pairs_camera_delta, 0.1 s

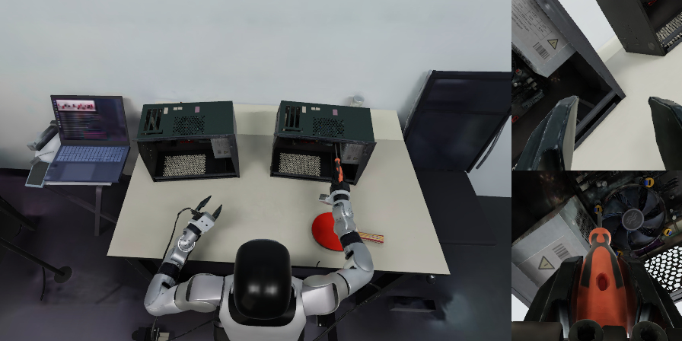R 298 4 1076, 8 -81 58, -83 -37 -40, 22. L -144 112 1043, 52 -70 49, 70 68 23, 44. Camera 1047, 1 -57 -82

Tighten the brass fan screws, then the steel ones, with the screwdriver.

R: position x=+0 y=-1 z=+2 rotation rx=-0.1 ry=-0.2 rz=+0.2 grip=-22 | L: position x=+0 y=+0 z=+0 rotation rx=+0.0 ry=+0.1 rz=+0.1 grip=+1
